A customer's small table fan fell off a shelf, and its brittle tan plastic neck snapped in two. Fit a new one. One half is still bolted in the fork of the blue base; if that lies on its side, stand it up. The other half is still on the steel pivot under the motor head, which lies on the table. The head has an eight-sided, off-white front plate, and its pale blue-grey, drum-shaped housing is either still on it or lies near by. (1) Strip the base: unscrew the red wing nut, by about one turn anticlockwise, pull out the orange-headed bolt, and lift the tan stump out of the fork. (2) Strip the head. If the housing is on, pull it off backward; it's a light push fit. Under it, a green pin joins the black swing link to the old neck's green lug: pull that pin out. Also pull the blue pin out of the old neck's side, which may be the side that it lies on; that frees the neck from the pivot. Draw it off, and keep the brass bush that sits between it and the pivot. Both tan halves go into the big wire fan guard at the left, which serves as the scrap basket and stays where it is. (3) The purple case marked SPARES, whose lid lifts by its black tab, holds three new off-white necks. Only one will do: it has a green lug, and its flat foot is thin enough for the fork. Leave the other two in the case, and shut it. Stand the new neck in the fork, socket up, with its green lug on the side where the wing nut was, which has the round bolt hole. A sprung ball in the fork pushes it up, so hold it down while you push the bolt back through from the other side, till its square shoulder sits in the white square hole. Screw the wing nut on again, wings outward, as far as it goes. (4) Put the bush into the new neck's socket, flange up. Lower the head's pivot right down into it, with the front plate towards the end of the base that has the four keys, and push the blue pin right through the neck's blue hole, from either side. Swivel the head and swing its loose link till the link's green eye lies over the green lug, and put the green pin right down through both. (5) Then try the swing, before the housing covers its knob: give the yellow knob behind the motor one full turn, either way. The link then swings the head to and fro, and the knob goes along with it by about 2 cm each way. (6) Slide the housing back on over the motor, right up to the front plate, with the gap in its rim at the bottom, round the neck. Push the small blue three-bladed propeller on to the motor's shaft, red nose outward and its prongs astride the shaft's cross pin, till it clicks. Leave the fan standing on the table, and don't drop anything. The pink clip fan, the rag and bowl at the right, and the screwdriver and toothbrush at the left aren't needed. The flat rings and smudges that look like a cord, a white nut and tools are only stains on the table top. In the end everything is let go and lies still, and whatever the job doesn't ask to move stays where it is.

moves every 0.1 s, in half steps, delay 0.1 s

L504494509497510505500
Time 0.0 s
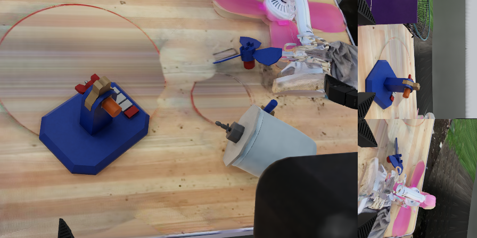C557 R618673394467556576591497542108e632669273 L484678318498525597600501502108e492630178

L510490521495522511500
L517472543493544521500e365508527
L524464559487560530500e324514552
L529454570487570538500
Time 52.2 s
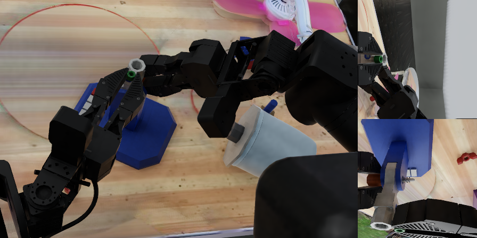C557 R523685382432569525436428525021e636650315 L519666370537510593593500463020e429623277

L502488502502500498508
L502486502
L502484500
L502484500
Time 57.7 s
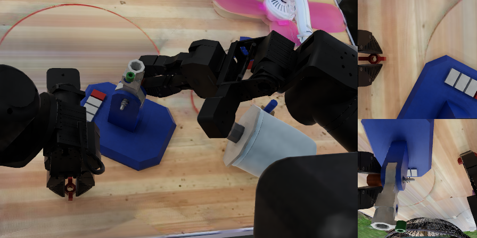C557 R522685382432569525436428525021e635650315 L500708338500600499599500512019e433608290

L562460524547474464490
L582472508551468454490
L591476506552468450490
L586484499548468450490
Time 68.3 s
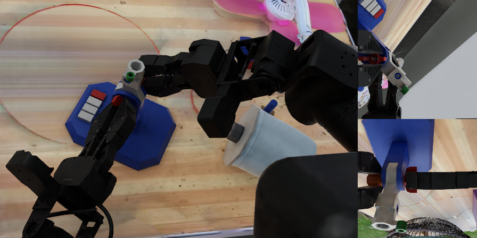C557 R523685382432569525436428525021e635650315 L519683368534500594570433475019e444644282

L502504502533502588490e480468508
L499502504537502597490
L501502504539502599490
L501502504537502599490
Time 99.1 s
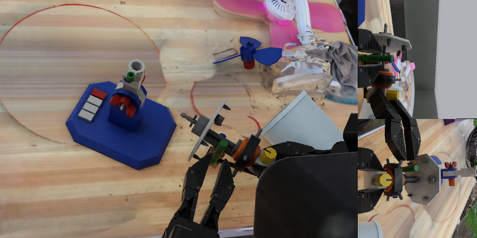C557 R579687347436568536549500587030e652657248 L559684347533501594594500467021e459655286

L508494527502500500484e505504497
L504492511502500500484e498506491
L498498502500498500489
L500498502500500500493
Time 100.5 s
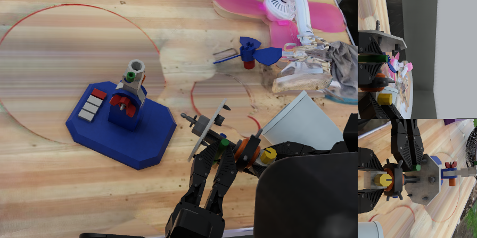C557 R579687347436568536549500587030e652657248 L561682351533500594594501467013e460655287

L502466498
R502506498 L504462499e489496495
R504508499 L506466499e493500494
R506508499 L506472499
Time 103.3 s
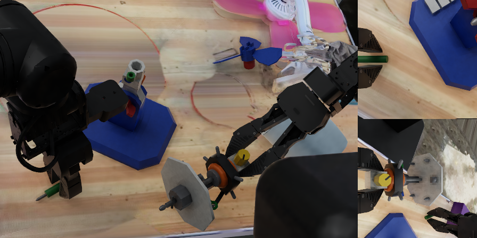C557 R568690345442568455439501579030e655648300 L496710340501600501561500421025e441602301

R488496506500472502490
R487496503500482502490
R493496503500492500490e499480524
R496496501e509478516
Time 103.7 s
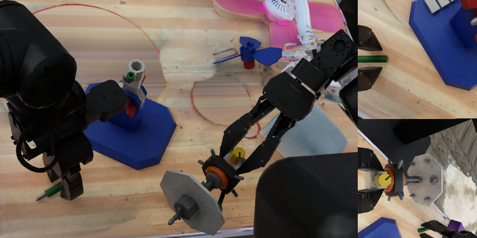C557 R566690346451568446426500568030e649647309 L496710340501600501561500421029e441602301

R503496503
hold
R498496502
R498496502
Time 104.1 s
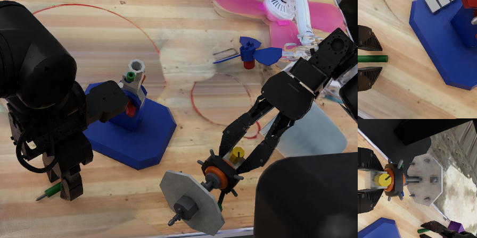C557 R566690346452569446426501567030e650645311 L496710340501600501561500421029e441602301

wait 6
R500502498502500498490 L500486500
R499506496507502495490 L500472500
R501510494508504494490e526474502 L503450505503504497500
R502512492506502493490e530468505 L509438506506510493500
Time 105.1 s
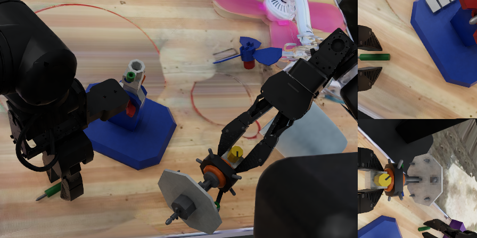C557 R565690346451571449427499568030e651644311 L497707339502600500561499421029e440601300

R507508495504500493490 L532458505517530479500
R503502497 L552484504526550467500
L564500488525558463500e450510433
Re512476511 L564504482523558462500e461514438
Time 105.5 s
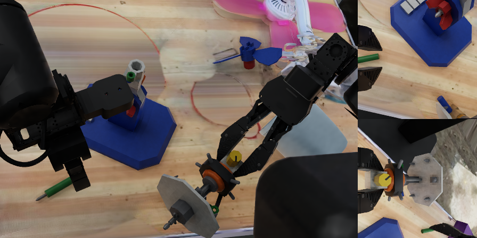C557 R566691345453573450427500568030e654640311 L504700341520597512539503408029e433600292

Re513472513 L557504482523556464500
R506500501 L553506485523554464500
R504500501 L548508488520550466500
L541510493520546468500
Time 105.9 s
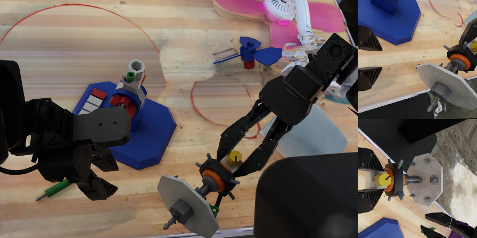C557 R566691345453573450427500568030e656637313 L518699339551585514500516401029e428604283

L542510497521546470495
Re508480508 L542512497521546470495
Re508478510 L541510499521546470494
R503502503 L538510503521544470500
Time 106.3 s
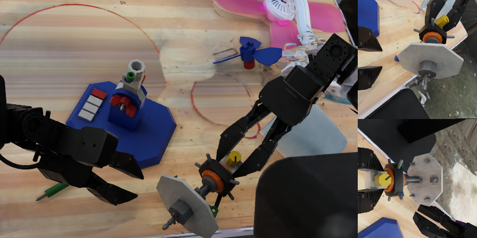C557 R566691345453573450427500569030e656635313 L528700337573568504472535411026e432612287

L537508507521542472500
L536510506520538476500
L525508508514526483500
Re505486505 L515508507509516490500
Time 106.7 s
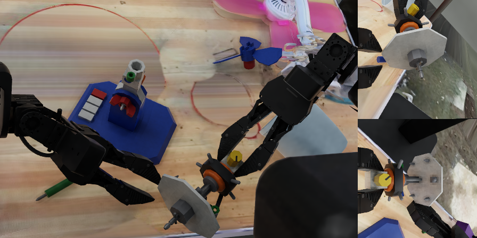C557 R566691345454573450427500568030e657634314 L536700336584553489457554428023e442622298

Re505486505 L505506507505508495500
R504500501 L503502507
L499502506
hold
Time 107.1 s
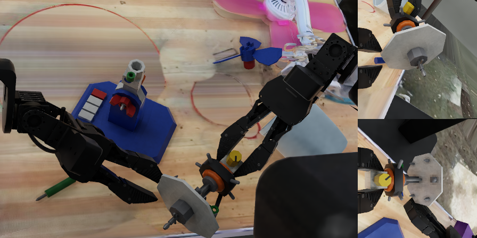C557 R566691345454573450427500568030e657632315 L537701337586550486455558432023e447626301

hold
hold
L508506502
L515510499
L519514496
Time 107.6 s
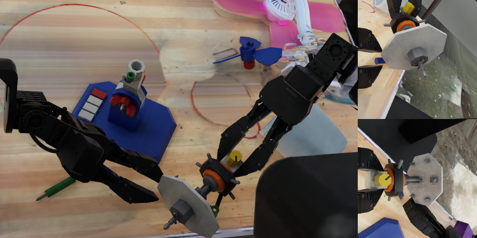C557 R566691345454573450427500568030e657632315 L538701337586550486455558432023e448626301

L519512496
L522512495
L521512497
L513506497500500500482
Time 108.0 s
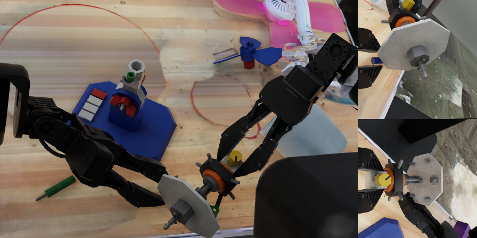C557 R566691345454573450427500568030e657632315 L542704337585550486455558432023e449627302

L504502501500500500482
L500500502500500500487
L500500502500498500493
L500500502500498500493
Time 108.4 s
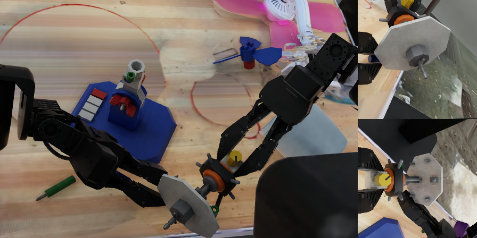C557 R566691345454573450427500568030e657632315 L543704336586550486455558432014e450628302

L500500502500500500493
hold
hold
hold
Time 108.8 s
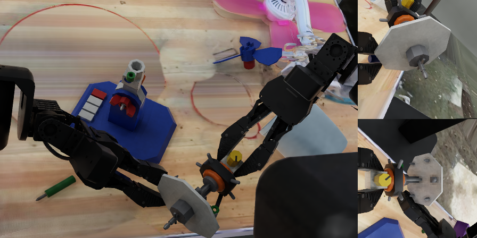C557 R566691345454573450427500568030e657632315 L543704336586550486455558432014e450628302

hold
L492500506
L483500512
L476500517
L476500517
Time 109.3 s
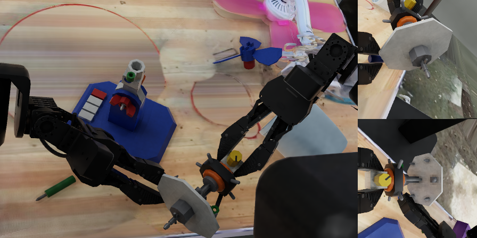C557 R566691345453573450427500568030e657632315 L541704338586550486455558432014e451628302

L476500517
L478500515
L478498515
L476494515
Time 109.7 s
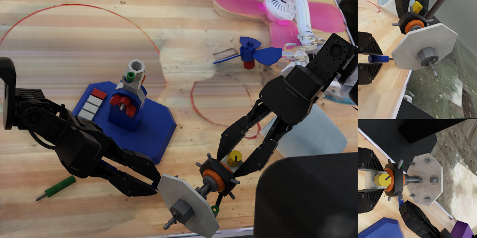C557 R566691345453573450427500568030e657632315 L536704341586550486455558432014e452629303

L485496511
L495500505
hold
hold
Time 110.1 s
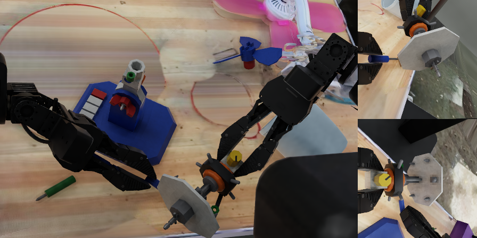C557 R566691345453573450427500568030e657632315 L534704343586550486455558432014e452629303

hold
L498498498499494504490
L495498497499490506490
L490496491497482512490
L488498489496476516490
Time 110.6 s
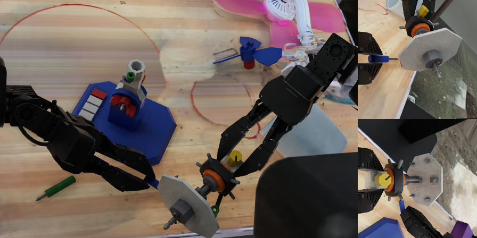C557 R566691345454573450427500568030e657632315 L533704343584553491458555428014e447626300

L486492480496470519490
L486492480495466521490
R500496500e507484506 L485488476493458521490
R502490500500502500490e509480504 L485488476493452521490
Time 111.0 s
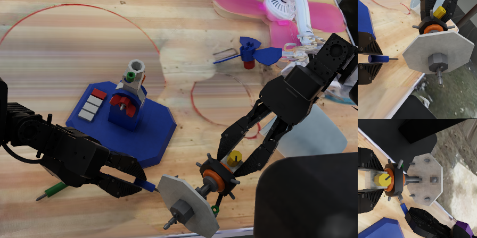C557 R566691345454573450427500568030e657632315 L529705342575566509469547417014e434616289

R504480501502504500490 L480488471490446516490
R502474498500506500490 L480488469489440514490
R502470498500506502490 L473492465484430507490
R502466498502508502490 L472488461484424498490
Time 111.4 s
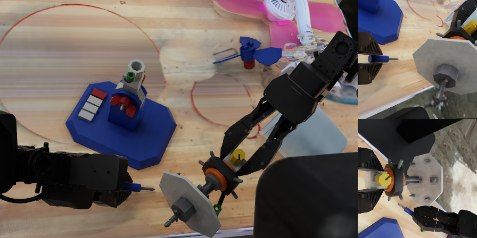C557 R566688345452573451429501570030e660628315 L523704338557576533504537407014e425611275

R505466497502510500490 L463492463484424482490
R505466495500512500490 L466490461487426468490
R505464495500512500490 L457498464488434454490
R505462495502512500490 L460496460493446443490
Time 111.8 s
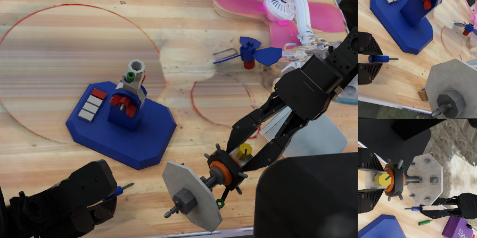C557 R567681344449573455435501576030e665624312 L516701332546571553557522421014e422612260

R507462495502514500490 L458528470493460457490
R511462498502518500490 L468552476494476474490
R528478521500530500490 L487542487497490487490
R544494539500540500490 L492530490
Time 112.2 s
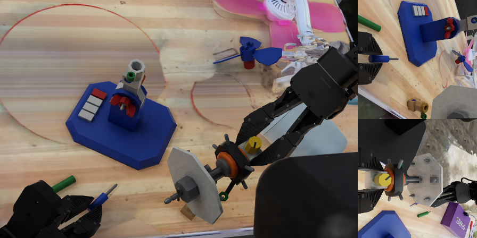C557 R569674344443573462445500583030e670618308 L510705328550560563578500437014e421614249

R544504539500536498490 L501512496500500500517
R533504524500526498490 L500506498500500502517
R514500511500512500490 L500502500500500500514
R505500503 L500500500500500500506
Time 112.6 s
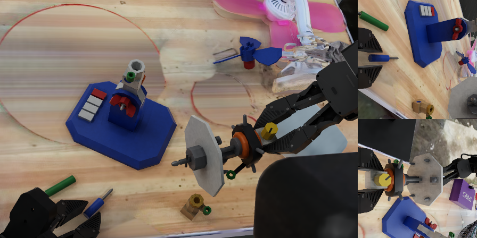C557 R576674351437573476464500593030e676612302 L509708328550560563578500438026e421615250

hold
hold
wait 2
Re498528491
Re491558484
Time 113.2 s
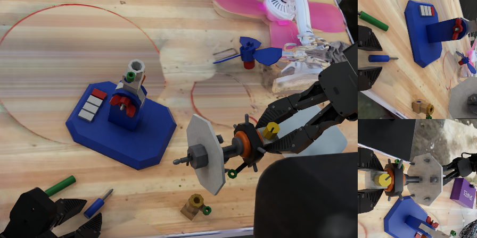C557 R576674351437574476464500593030e676613301 L509708328550560563578500438029e421615250

Re488572479
R499502496e491548486
hold
hold
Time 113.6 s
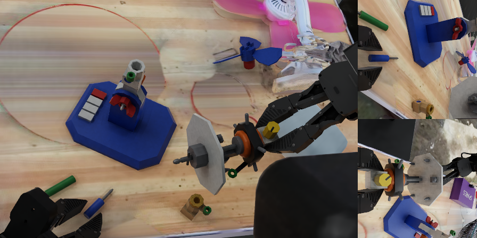C557 R576674351436573476464500593030e674622299 L509708327550560563578500438029e421615250

hold
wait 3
R499494512500514500490 L497488495
R498486526500530500490 L494476492
R499478549500556500490 L502458490501508504500
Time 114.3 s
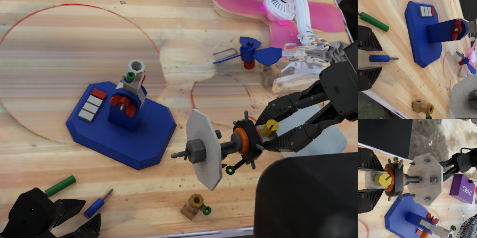C557 R576673353434573481471500596030e675622298 L508707327550560562578500438029e421614249

R500474564500574500490 L510446492502516509500
R504480564500576498490 L544452506501544521500
R500484562502574498490 L572468516500566535500
R496490554502564500490 L585468532503576540500
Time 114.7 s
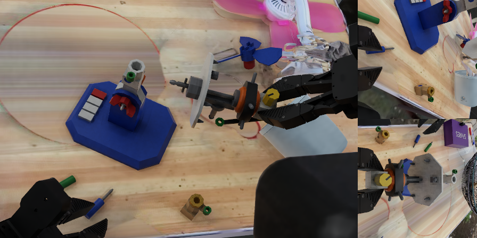C557 R576670366434574516524500597030e676620295 L513701324554568549562506422029e421611249

R491490549502554502490 L588470528501576541500
R491488539503538503490 L584472529501574541505
R490486526503522503490 L581474531501574541505
R496492516502510502490e496498509 L579478532501574541509
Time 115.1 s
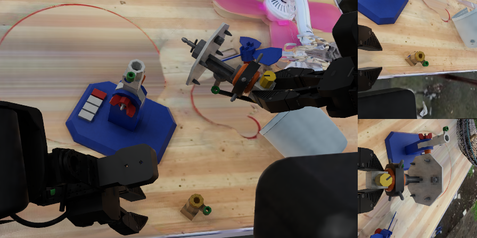C557 R576670374444574537555500583030e669634298 L531697327550585517509515401031e429608282

R498492510e511478505 L579478530501574541507
R505498507 L573480529501568539506
R505498507 L569484528500564537500
R501496506 L552490522500546527500
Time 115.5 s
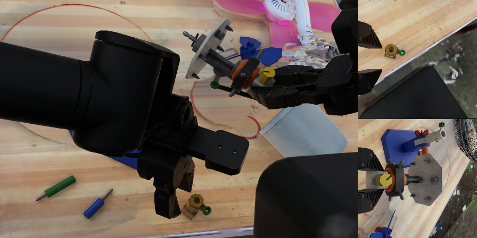C557 R575669375444573539557500582030e669633299 L546693330527596495455508411038e454597311

R501496504e510480502 L535494518500530516500
R501498504e510480502 L514498509500514508500
R505500505 L505500507
R503498507
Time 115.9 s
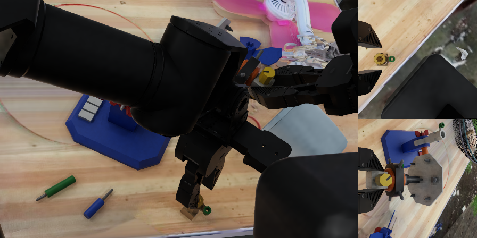C557 R575669375444573539557500582030e670631299 L553692333515598491438502421039e470592319

R501496506
R501496506
R501498504
R501498504
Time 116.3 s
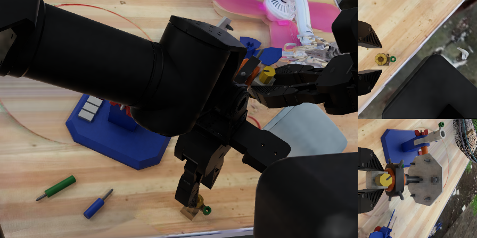C557 R575669375444573539557500582030e670631299 L552692333515598491438502421039e470592319

R501498504
R501498504
R501498504
R501498504
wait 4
L503516497
L507530495
L506534493
L503528497
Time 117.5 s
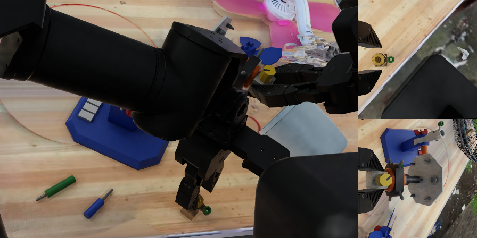C557 R575669375444573539557500582030e670631299 L553695333515598491438502422039e471594319

L500516498500498500473
L500506498500498500473
L502502500500500500478
L502500498500500500489
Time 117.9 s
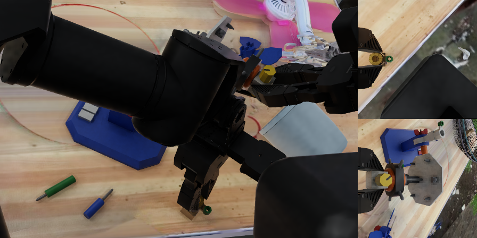C557 R575669375444573539557500582030e670631299 L553698332515598491439502421024e472596320

L500500498500500500489e496510499
L500500498500500500489e494510499
hold
hold
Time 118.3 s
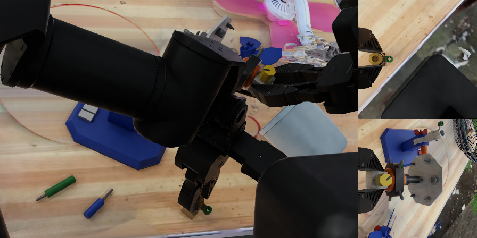C557 R575669375444573539557500582030e670631299 L554698333515599491438502421024e471596320

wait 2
L498496498
L498492498
L500484500
L502476502
